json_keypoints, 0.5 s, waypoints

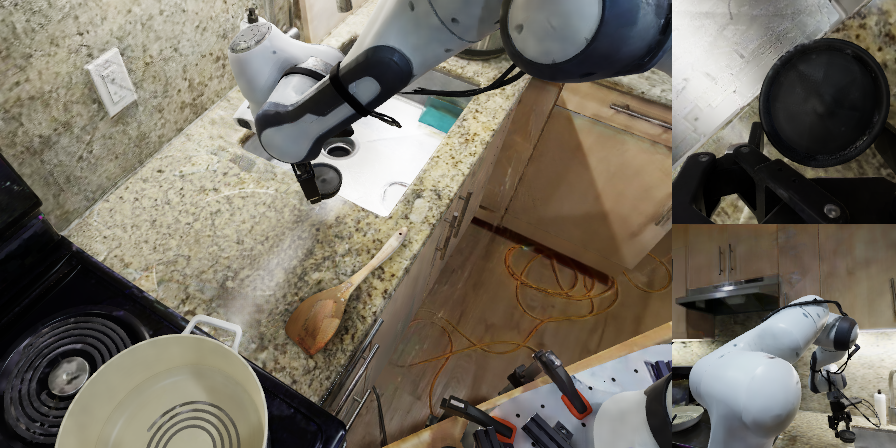R 633 231 209, -2 -22 -97, -100 10 0, 79. Camera 22 424 939, 55 -22 -80, -38 -93 0
{"arm": {"points": [635.3, 257.5, 326.3, 681.7, 225.9, 209.3, 583.4, 235.5, 209.5]}}

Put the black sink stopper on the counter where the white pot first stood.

{"arm": {"points": [604.8, 331.3, 321.4, 631.7, 303.8, 203.9, 572.7, 309.9, 203.9]}}
